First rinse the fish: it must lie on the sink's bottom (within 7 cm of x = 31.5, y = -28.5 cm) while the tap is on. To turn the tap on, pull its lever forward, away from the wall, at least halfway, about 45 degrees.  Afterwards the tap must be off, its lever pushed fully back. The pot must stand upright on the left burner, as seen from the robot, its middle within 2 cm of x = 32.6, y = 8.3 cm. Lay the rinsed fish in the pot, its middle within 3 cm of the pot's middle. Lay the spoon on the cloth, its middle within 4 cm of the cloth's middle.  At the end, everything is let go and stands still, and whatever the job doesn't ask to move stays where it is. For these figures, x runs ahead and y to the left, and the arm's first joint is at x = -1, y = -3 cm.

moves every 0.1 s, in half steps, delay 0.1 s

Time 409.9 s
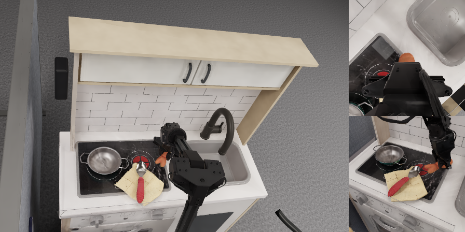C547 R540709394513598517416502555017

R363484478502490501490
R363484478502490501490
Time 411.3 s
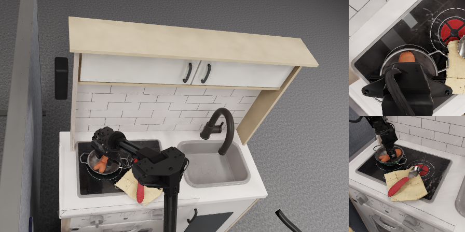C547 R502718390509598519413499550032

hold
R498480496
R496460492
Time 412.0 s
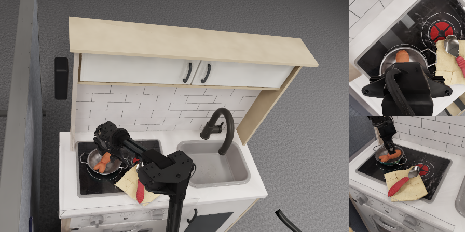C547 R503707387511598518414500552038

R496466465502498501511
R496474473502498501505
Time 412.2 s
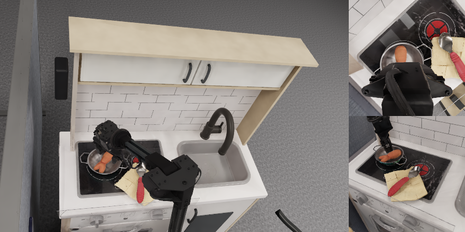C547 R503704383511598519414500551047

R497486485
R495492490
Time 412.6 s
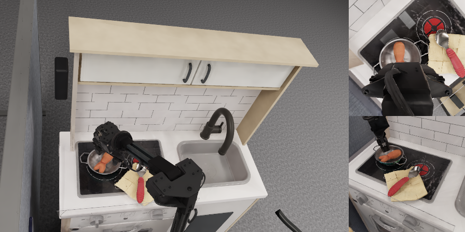C547 R503703382511598519414500550049

R498496496
R497496497
R497498497
R497498497
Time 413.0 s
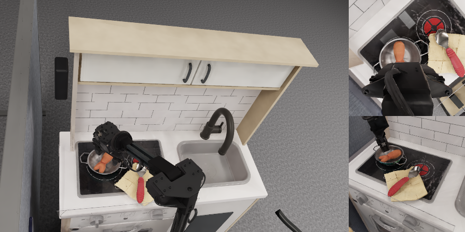C547 R503703382511598519414500550049

hold
hold
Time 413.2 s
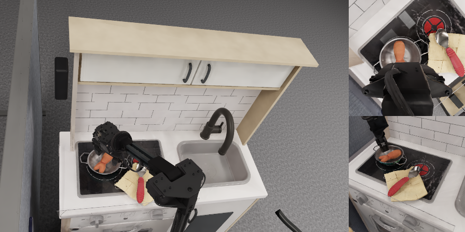C547 R503702382511598519413500550049

hold
hold
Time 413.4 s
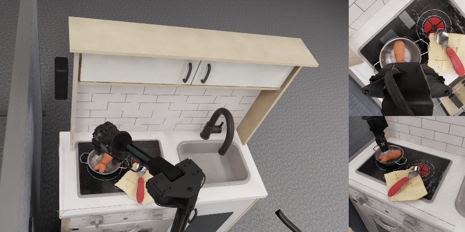C547 R503702382511598519413500550049

hold
hold
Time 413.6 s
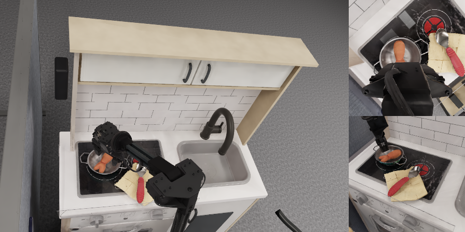C547 R503702382511598519413500550049

hold
hold
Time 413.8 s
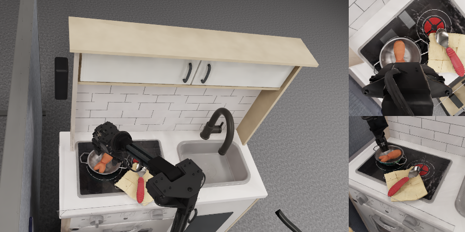C547 R503702382511598519413500550049

hold
hold
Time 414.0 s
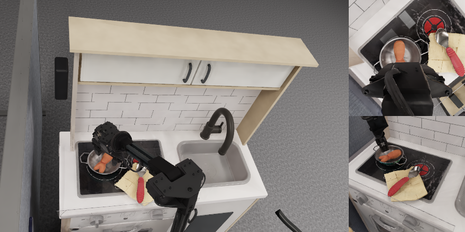C547 R503702382511598519413500550049

hold
hold
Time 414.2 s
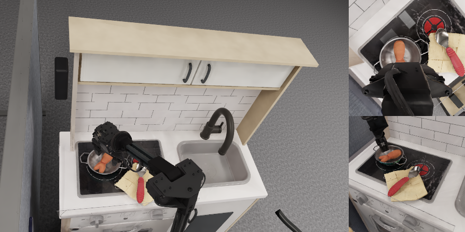C547 R503702382511598519413500550049

done
